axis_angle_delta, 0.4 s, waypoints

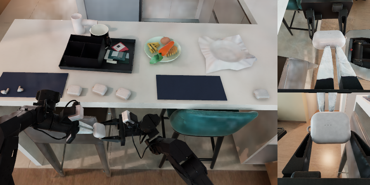R 370 157 18, -22 97 10, 98 22 0, 59. L 359 198 50, 16 -81 -56, -98 -21 2, 8. Camera 5 15 751, 61 2 -79, 6 -100 2

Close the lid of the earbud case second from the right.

right position: -0.1 0.1 0.4; rotation: 0.69 -0.72 -0.06 0.7; gripper: 1.9
left position: -0.1 0.3 1.8; rotation: 0.73 -0.67 -0.08 0.8; gripper: 0.8
